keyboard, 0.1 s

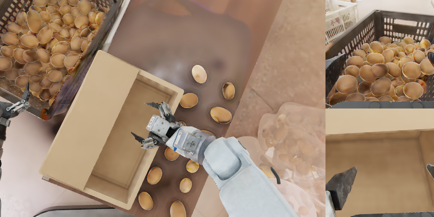R 28 808 -14, -63 71 30, 43 0 90, 93. L -362 898 106, 16 27 95, 99 0 -17, 101. Camera 1000, 12 99 2, 99 -12 0

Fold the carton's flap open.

R> a7 f11 x42
